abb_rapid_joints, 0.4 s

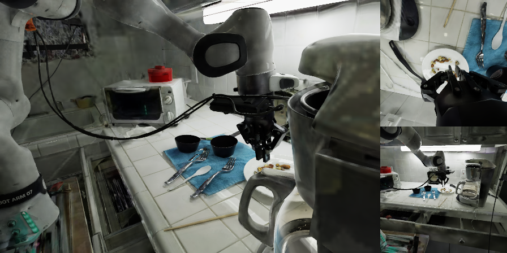R joints -21 22 -11 -104 1 133 -38, 570 -354 82, 7 -10 -99, -12 99 -11, 18. Camera 162 -696 374, 47 81 -36, 85 -52 -7
MoveAbsJ [-21.1,22.4,-11.0,-103.9,1.1,132.9,-37.7], vmax, fine, tool0;
g_MoveTo 18.1;

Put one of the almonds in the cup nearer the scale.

MoveAbsJ [-23.0,31.5,-12.4,-89.7,-0.3,126.5,-36.8], vmax, fine, tool0;
g_MoveTo 18.6;
